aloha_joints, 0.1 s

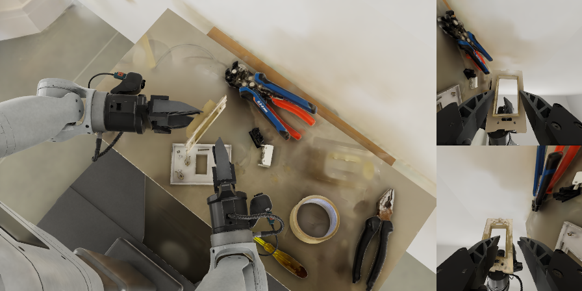R joints -95 -87 83 -42 59 21 61, 329 -19 124, 70 72 -1, 0 -1 -100, 38. L joints 95 -77 -76 -52 -65 32 -56, 343 45 152, 59 -80 -2, 1 -2 100, 46. Camera 133 -180 1105, 20 16 -97, 63 -78 0
[1.657, -1.344, -1.329, -0.916, -1.135, 0.559, -0.974, 0.58, -1.653, -1.518, 1.446, -0.727, 1.037, 0.361, 1.067, 0.48]

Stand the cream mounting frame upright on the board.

[1.638, -1.348, -1.317, -0.886, -1.129, 0.556, -1.005, 0.01, -1.650, -1.530, 1.446, -0.725, 1.040, 0.363, 1.056, 0.48]
